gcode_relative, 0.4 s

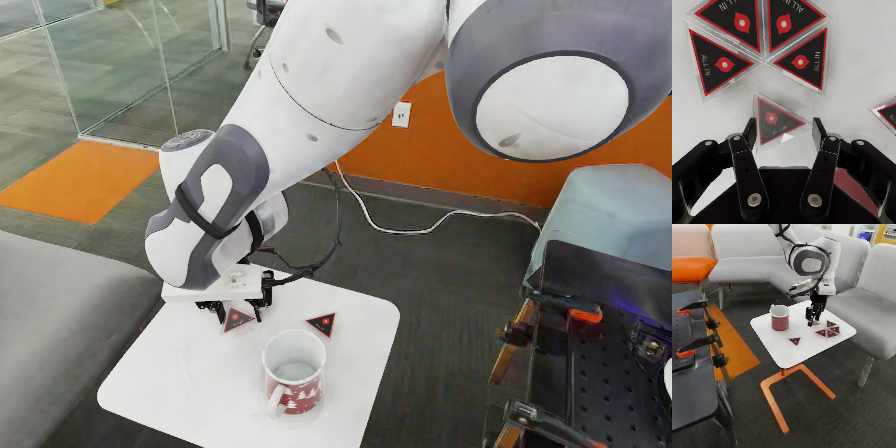R 640 2 24, -11 -4 -99, -91 -40 11, 61. Camera 312 412 632, 29 -73 -61, -91 -40 5

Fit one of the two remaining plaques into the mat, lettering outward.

G91 G1 X0.0 Y0.0 Z0.0 A-0.1 B0.0 C0.2 S21.0
